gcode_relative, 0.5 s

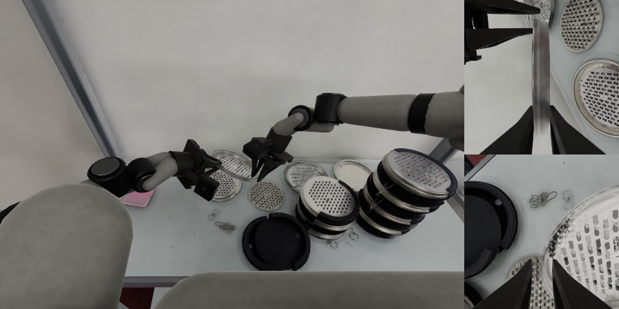R 455 -17 147, -32 39 -87, 72 69 5, 18. L 468 92 176, 47 -71 -52, -35 39 -85, 14. Base. Camera 65 63 618, 71 -2 -71, -1 -100 2

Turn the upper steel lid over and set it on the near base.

T1 G91 G1 X16.2 Y-50.3 Z27.8 A-0.3 B0.2 C-2.6 S17.8
T2 G91 G1 X-1.8 Y14.2 Z16.9 A-3.4 B4.2 C4.2 S0.0
